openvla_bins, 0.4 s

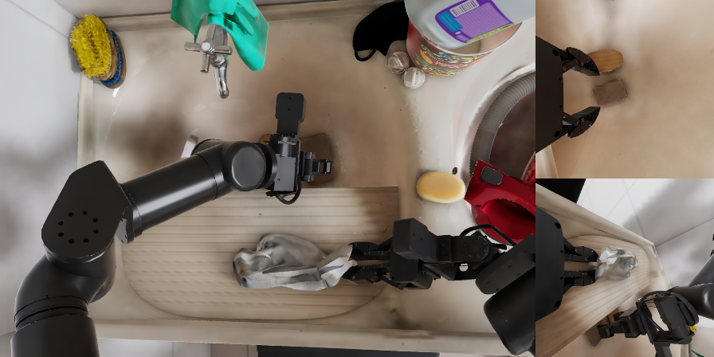R 132 152 844, -75 15 65, 15 -91 39, 13. L 81 -30 1015, 27 -4 96, 96 8 -26, 74. Camera 850, -16 -10 -98

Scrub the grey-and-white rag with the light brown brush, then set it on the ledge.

128 128 128 128 128 128 10 103 122 134 129 120 119 181
